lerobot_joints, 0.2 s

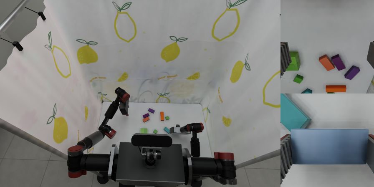R joints 108 -92 -95 -107 7 111 8, 328 -227 55, 23 14 -96, 2 -99 -14, 57. L joints -130 -105 120 -86 -17 122 -133, 461 178 174, 0 -12 -99, 100 2 0, 70. Camera -142 24 1337, 56 4 -83, 4 -100 -2
{"right_j1.pos": 108.4, "right_j2.pos": -91.7, "right_j3.pos": -94.8, "right_j4.pos": -106.6, "right_j5.pos": 7.2, "right_j6.pos": 110.7, "right_j7.pos": 8.3, "right_grip.pos": 81, "left_j1.pos": -129.7, "left_j2.pos": -105.0, "left_j3.pos": 120.1, "left_j4.pos": -86.1, "left_j5.pos": -17.0, "left_j6.pos": 122.1, "left_j7.pos": -133.4, "left_grip.pos": 100}

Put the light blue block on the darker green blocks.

{"right_j1.pos": 113.7, "right_j2.pos": -95.5, "right_j3.pos": -101.1, "right_j4.pos": -99.7, "right_j5.pos": 8.3, "right_j6.pos": 109.3, "right_j7.pos": 14.8, "right_grip.pos": 71, "left_j1.pos": -129.7, "left_j2.pos": -105.0, "left_j3.pos": 120.1, "left_j4.pos": -86.1, "left_j5.pos": -17.0, "left_j6.pos": 122.1, "left_j7.pos": -133.4, "left_grip.pos": 99}
